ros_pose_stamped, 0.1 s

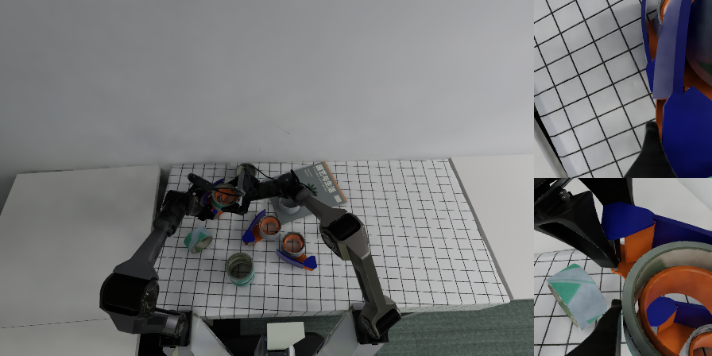R 390 151 154, 5 92 -38, 100 -8 -5, 91. L 347 238 164, 39 -3 -92, -46 -87 -17, 43. Camera -95 20 1066, 52 -1 -85, -1 -100 0
right_pose: {position: {x: 0.3904, y: 0.1508, z: 0.1543}, orientation: {x: -0.619, y: -0.556, z: -0.393, w: 0.392}}
right_gripper: {position: 0.0907}
left_pose: {position: {x: 0.3465, y: 0.2383, z: 0.1637}, orientation: {x: -0.948, y: 0.248, z: -0.198, w: 0.037}}
left_gripper: {position: 0.0426}

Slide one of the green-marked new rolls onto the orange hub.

right_pose: {position: {x: 0.3909, y: 0.1528, z: 0.1506}, orientation: {x: -0.629, y: -0.557, z: -0.390, w: 0.376}}
right_gripper: {position: 0.0501}
left_pose: {position: {x: 0.3465, y: 0.2383, z: 0.1637}, orientation: {x: -0.947, y: 0.249, z: -0.198, w: 0.037}}
left_gripper: {position: 0.0000}
